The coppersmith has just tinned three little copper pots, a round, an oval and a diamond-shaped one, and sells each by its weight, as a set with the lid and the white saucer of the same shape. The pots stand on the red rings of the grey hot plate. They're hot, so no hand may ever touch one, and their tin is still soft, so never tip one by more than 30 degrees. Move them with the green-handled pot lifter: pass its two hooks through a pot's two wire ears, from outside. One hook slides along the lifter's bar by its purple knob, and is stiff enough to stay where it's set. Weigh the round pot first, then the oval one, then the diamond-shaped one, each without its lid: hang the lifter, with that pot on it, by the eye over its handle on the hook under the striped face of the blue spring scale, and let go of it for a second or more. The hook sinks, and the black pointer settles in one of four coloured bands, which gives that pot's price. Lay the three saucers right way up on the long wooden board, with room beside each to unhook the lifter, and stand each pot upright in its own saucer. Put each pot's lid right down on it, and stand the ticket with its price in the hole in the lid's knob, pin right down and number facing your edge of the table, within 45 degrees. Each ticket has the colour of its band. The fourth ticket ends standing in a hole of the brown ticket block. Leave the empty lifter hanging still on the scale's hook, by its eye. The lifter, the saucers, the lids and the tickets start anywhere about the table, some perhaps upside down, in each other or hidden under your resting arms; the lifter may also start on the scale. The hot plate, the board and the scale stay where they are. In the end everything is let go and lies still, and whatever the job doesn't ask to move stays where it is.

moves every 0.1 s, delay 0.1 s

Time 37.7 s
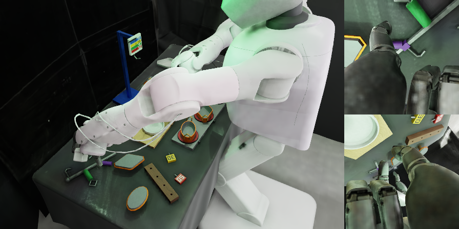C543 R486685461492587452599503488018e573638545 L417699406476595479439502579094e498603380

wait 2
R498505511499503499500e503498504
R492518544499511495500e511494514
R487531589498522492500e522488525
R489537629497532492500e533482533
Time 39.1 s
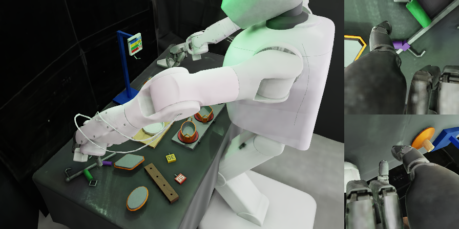C543 R499703577459587473542492410019e602623565 L417699406476595479439502579094e498603380

R512496527501507502500e508496502
R502499504
hold
hold
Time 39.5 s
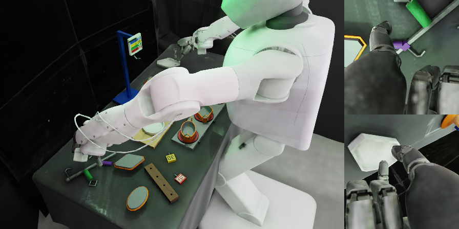C543 R505702591454587480531494405019e607621566 L417699406476595479439502579094e498603380

hold
R499503500
R499507500
R499510500
R499511500500499500500
R499512500500498500506
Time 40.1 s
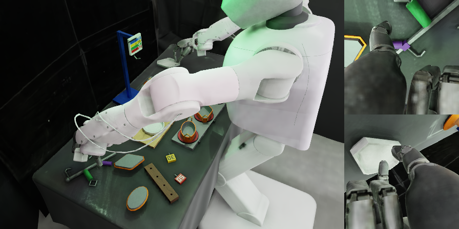C543 R505705591454587480531494405019e606622566 L417699406476595479439502579094e498603380

R499512500500499500506
R499511499
R498510498
R498509499
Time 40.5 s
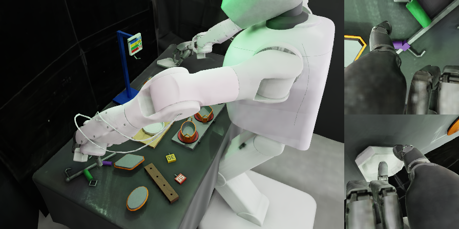C543 R504710591455587479532494406023e604625565 L417699406476595479439502579094e498603380

R499507499
R499505499500500500484
R499504499500500500484
R500503499500500500486
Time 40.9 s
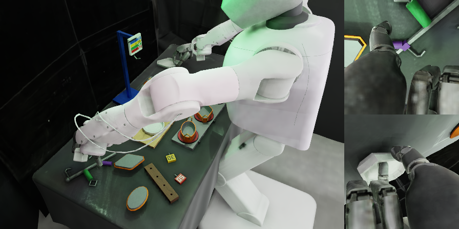C543 R504713591455587479532494406013e602626564 L417699406476595479439502579094e498603380

R500501500500500500493
hold
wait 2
R500494500
R500488500
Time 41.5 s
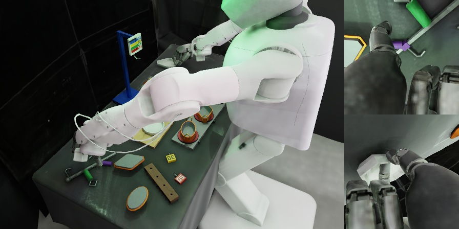C543 R504713590455587479532494406002e602626564 L417699406476595479439502579094e498603380

R500479501
R500474501
R500472502
R500472501
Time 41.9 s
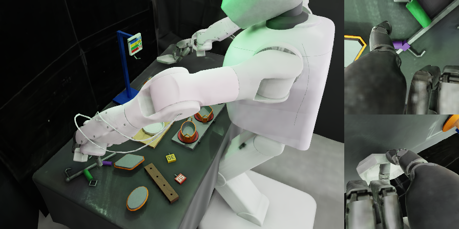C543 R504704590455587479532494406002e605622566 L417699406476595479439502579094e498603380

R500484501
R500496502
hold
hold
